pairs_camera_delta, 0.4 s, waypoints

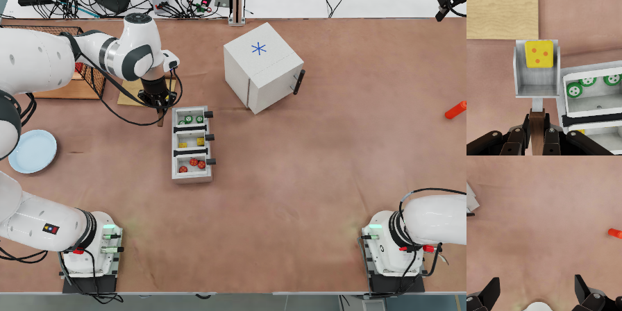R 559 -345 703, 0 38 92, 100 -7 3, 89. L -262 -165 1020, -3 55 84, 100 7 -1, 19. Camera 1044, 0 -34 -94

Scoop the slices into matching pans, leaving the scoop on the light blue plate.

L: position x=+64 y=+113 z=-54 rotation rx=-2.2 ry=-1.5 rz=-5.9 grip=-19
